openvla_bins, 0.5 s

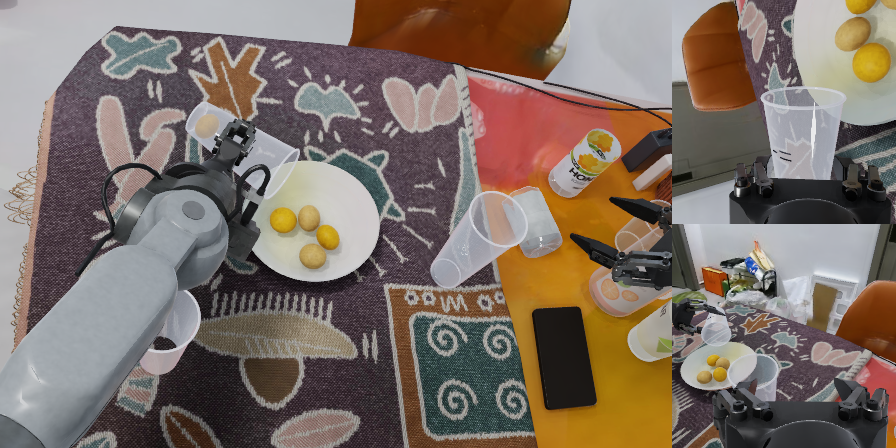R 313 -7 837, -69 -41 60, 72 -51 47, 88. L -130 -107 936, 13 -43 89, -47 77 44, 66. Camera 865, 25 -46 -85

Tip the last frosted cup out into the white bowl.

128 128 128 128 128 128 255 136 127 120 153 99 152 172
